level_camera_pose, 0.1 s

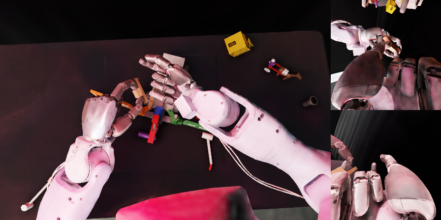R -49 674 267, -81 -45 38, 46 -88 -6, 25, tips -51 -71 198, -47 -104 198, -28 -75 101, -8 -76 93, 11 -84 84. L -73 722 195, 69 40 61, -42 -46 78, 20, tips -46 80 194, -45 109 193, -28 79 97, -7 80 91, 12 87 82. Camera 946, 0 98 20, 100 0 0
R488669317419455538546412494025t500500500i500500500m500500500r500500500l500500500 L482680299569540561458454578020t500500500i500500500m500500500r500500500l500500500

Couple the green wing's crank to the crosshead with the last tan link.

R490667319419455538546412494028t500499500i500501500 L483682299568545558461454580000
